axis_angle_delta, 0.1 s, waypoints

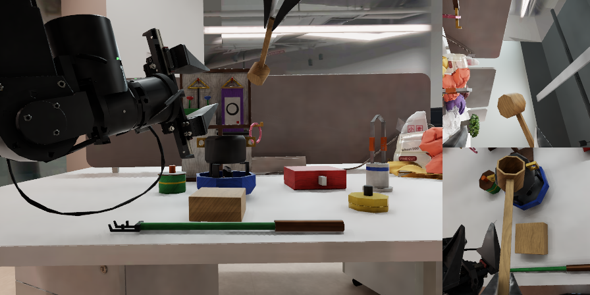R 331 -73 271, 63 32 -71, -13 -85 -50, 7. L 393 19 195, 78 -57 26, -16 22 96, 50. Camera -32 -14 118, 100 3 -3, 3 -100 -2

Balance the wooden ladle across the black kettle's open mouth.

right position: 0.0 0.0 0.1; rotation: -0.33 -0.45 -0.83 0.2; gripper: 0.0
left position: -0.1 0.6 -0.6; rotation: 0.91 -0.41 -0.11 7.3; gripper: 5.1
